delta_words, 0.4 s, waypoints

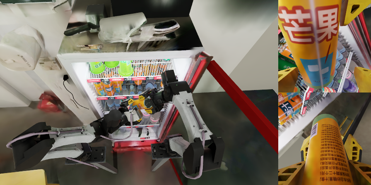R 25 652 346, -70 71 9, 48 56 -68, 55. L -18 713 348, 66 30 69, 46 56 -69, 79. Camera 852, 0 84 54, 100 0 0

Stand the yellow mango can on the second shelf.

R right 0 close 20 L right 14 up 15 away 14 tipaway 2 tipright 2 close 1
